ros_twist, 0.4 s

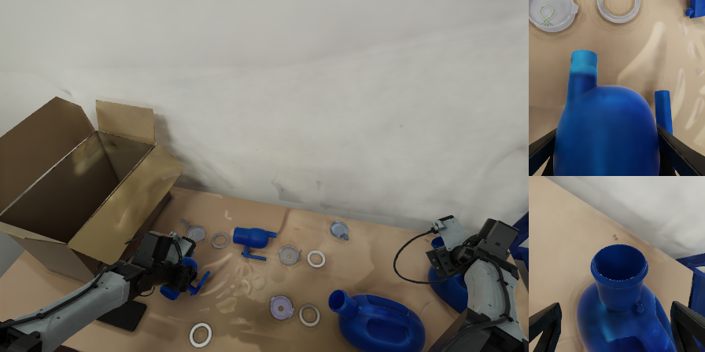R 333 -557 164, 58 -28 -76, 15 -89 44, 86. L 321 185 78, 46 -24 -86, -42 -91 3, 66. Camera -42 -52 864, 69 0 -73, 0 -100 0

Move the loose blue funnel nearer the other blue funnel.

right_twist: {linear: {x: 0.000, y: 0.000, z: 0.000}, angular: {x: 0.00, y: 0.00, z: 0.00}}
right_gripper: {position: 0.087}
left_twist: {linear: {x: -0.030, y: -0.145, z: 0.001}, angular: {x: 0.01, y: 0.09, z: -1.19}}
left_gripper: {position: 0.025}
